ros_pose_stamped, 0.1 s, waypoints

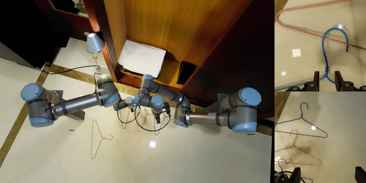R -64 -140 486, -16 -11 -98, -97 -15 18, 87. L 95 82 67, 1 -4 -100, -95 -33 0, 28. Camera -280 11 1785, 31 1 -95, 2 -100 0
right_pose: {position: {x: -0.0642, y: -0.1401, z: 0.4857}, orientation: {x: 0.759, y: -0.644, z: -0.025, w: 0.096}}
right_gripper: {position: 0.0870}
left_pose: {position: {x: 0.0946, y: 0.0822, z: 0.0670}, orientation: {x: 0.814, y: -0.580, z: 0.017, w: 0.014}}
left_gripper: {position: 0.0282}

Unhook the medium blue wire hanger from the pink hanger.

right_pose: {position: {x: -0.0643, y: -0.1404, z: 0.4859}, orientation: {x: 0.760, y: -0.642, z: -0.024, w: 0.097}}
left_pose: {position: {x: 0.0926, y: 0.0861, z: 0.0376}, orientation: {x: 0.813, y: -0.582, z: 0.016, w: 0.011}}
left_gripper: {position: 0.0285}
